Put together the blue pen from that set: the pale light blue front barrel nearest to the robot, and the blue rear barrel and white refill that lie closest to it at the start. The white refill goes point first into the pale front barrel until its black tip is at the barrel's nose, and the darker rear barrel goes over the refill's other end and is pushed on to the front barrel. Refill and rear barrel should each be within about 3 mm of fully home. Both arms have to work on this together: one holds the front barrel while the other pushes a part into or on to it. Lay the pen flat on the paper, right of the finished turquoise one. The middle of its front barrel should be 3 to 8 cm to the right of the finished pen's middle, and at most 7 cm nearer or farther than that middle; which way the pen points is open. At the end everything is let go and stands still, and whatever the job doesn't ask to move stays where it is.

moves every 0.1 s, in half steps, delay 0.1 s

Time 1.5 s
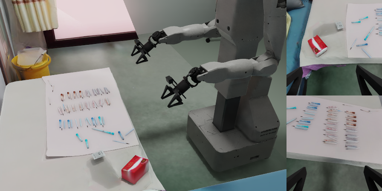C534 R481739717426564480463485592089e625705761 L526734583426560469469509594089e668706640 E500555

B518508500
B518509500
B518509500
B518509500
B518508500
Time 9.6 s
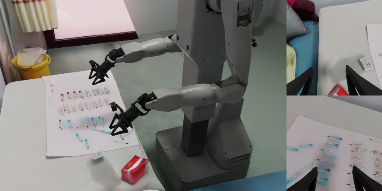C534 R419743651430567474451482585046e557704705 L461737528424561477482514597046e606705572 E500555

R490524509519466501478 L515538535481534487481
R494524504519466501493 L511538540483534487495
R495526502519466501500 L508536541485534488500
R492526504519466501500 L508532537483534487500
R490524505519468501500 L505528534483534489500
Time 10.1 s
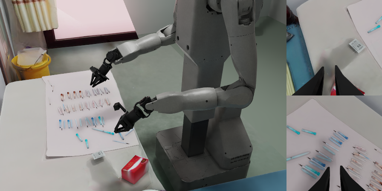C534 R419751650440572464427471562016e546698721 L464747541427568492515526595018e611702558 E500555

R487522506518468502500 L502528535483534489500
R490522503518466502500 L504530536483534487500
R493524502519466501500 L503530537485534488500
R490522503517468500500 L500528534484534490500
R487520502517468500500 L500528534484534490500
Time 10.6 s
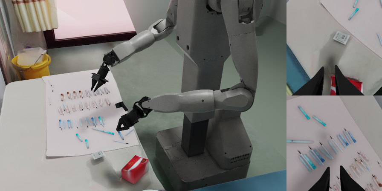C534 R420759649453578460412464532016e533692729 L465756554435576505547535581018e609698545 E500555

R487520502519468501500 L501528537484534490500
R487522500517466500500 L500528536484534490500
R487520500517466500500 L500528536484534490500
R489522502517468500500 L497528537484534490500
R487520500516468502500 L497526537484534490500
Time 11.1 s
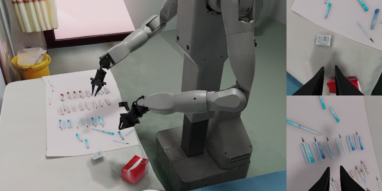C534 R420766647467585460407463498016e521687730 L467765567446583515573537557018e601695537 E500555

R490522498516468502500 L496526539484534490500
R492522497517466500500 L496526539484534490500
R491522497517466500500 L496528539484534490500
R487520495517468500500 L493526542486534491500
R489520494515468499500 L493524549486534491500
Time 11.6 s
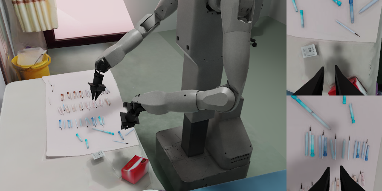C534 R420774647479592466413467464016e512684726 L469775579461591517590534526018e589692535 E500555

R492522486515466499500 L492524550486534491500
R495524485515466499500 L492526550486534491500
R496524488515468499500 L492526550486534491500
R494522487515468499500 L494526551486534491500
R493524489517466500500 L494526551486534491500
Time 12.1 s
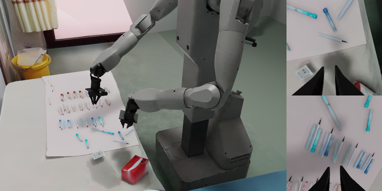C534 R420781646489596475428475435016e504682718 L471783592476596516597525493018e576692539 E500555

R494524487517466500500 L493528553486534491500
R495522485516466497500 L493528553487534489500
R495522485516466497500 L495526556487534489500
R494520487515470499500 L492522550488532491500
R496516488511476500500 L492518544492528493500
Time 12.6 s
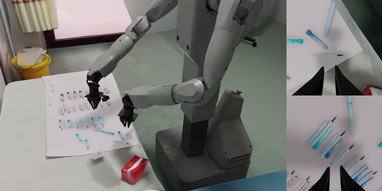C534 R420789644497599489451488414016e498681707 L473792604491599509591512461018e563692548 E500555

R498514489509480499500 L494516534492522493500
R496508494506488500500 L493508519494512498500
R496504492504490501500 L494506517496510499500
R498506493504488499500 L499508515495510496500
R498506495504490499500 L500510513495510496500
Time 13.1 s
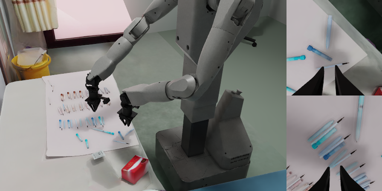C534 R420792643499600496464495407016e495680700 L473796611496600504585505448018e557692555 E500555

R497504490504492499500 L497504520496510499500
R498504493503492499500 L496504518496510499500
R498504493502490501500 L499506515497510497500
R498506495504490501500 L498506512497508497500
R499504497504494499500 L497502509498506499500
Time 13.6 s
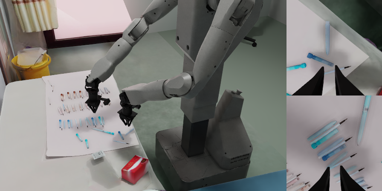C534 R420794643499600499471499404016e494680697 L474799614499600502581501441018e554691559 E500555

R498500493 L497498508
R498496495 L497498503
R499498497
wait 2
L503522510
L506540517
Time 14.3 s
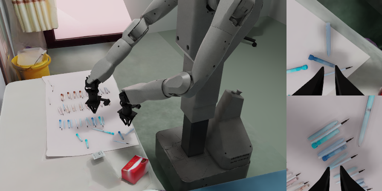C534 R420795642500600500473500404016e494680695 L473799615500600501579501439018e553691561 E500555

L511544521
L513536524
L513530517
L508526507499502497500
L507522505
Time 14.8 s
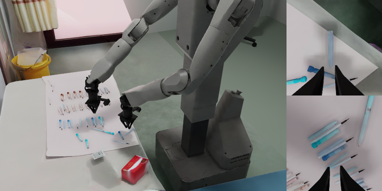C534 R420795642499600501473500404016e494680695 L474808618500600500579501439018e551692568 E500555

L504518506
L504516506
L506516507
L509518505
L509514505
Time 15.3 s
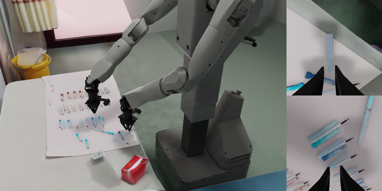C534 R420795642499600500473500404016e494680695 L474812618500600500579500439018e550692573 E500555

L506508507
L505504504
L505502504
L506502502
L506504502
L504502499
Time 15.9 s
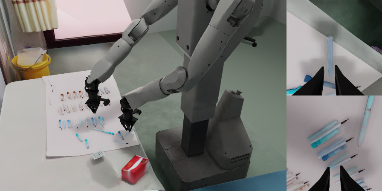C534 R420795642499600500473500404016e494680695 L474813619500600500579500438018e550693574 E500555

hold
hold
hold
L502508501
L502512505
L506514507
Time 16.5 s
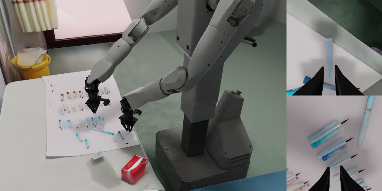C534 R420795642499600500473500404016e494680695 L475814618500600500579500439018e550693575 E500555

L505512510
L502512507
L499512504
L499506504
L499500504
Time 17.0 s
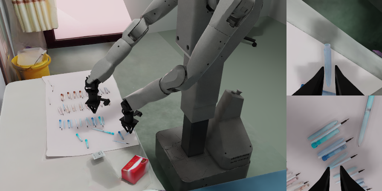C534 R420795642499600500473500404016e494680695 L475817619500600500579499439018e550693578 E500555

hold
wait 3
L499498502502500501495
L499500502500500500495
L501500498500500500495
L499500502500500500495
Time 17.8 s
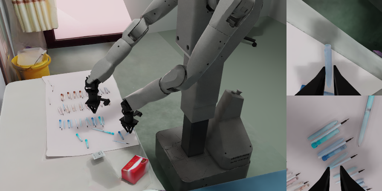C534 R420795642499600500473500404016e494680695 L475817619500600500579500438013e550693579 E500555

L500500500500500500495
L500500500500500500495
L499498502500500500495
L500500500500500500495
L500500500500500500507
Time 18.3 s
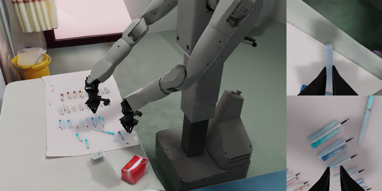C534 R420795642499600500473500404016e494680695 L475817619500600500579500438010e549693579 E500555

hold
hold
hold
L501474498
L501448496
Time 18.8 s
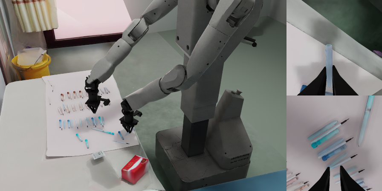C534 R420795642499600500473500404016e494680695 L475817620501600500579499438010e550693577 E500555

L499452478503492516500
L499470455503484527500
L513488436502482530500
L526498435502482530500
L523496442505482532500
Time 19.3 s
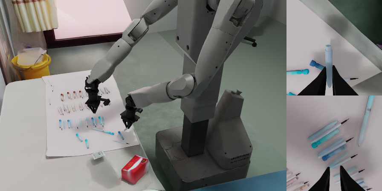C534 R420795642499600500473500404016e494680695 L474806616481598502582517445010e560695561 E500555

L521492448505482532500
L515490448505482532500
L514490450505482532500
R505500491 L519492447504482531500
R512502483 L521492448504482531500
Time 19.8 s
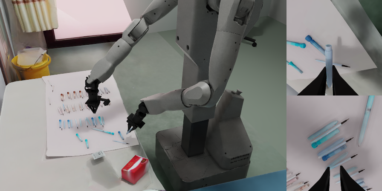C534 R420795642499600500473500404016e494680695 L475803605452587503580545460010e577697549 E500555

R528506465 L520492450504482531500
R539508451 L520492450504482531500
R550512444 L520492452504482531500
R552512445 L522492453505480532500
R549512448 L522494453506480530500
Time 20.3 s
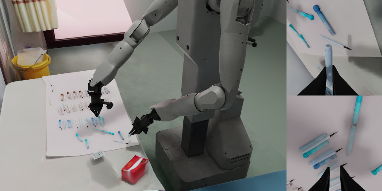C534 R427795633499600500473500404016e496682692 L477798594427568497566570474010e591698547 E500555

R545510448 L523496453504482529500
R547510447 L522496453504482529500
R548510445 L522496453504482529500
R547512447 L520496456506482530500
R547512447 L519494464506482530500
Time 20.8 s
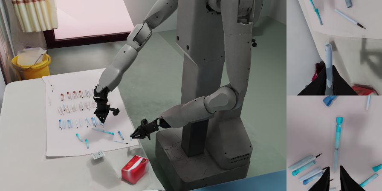C534 R437798620499600500473500404016e500685687 L479793582411543487544589487010e603700551 E500555

R547510447 L519494466506482530500
R547510447 L517494466506482530500
R544510450 L514496467507484528500
R539508459 L511496474506486524500
R531506467 L509498480504488518500
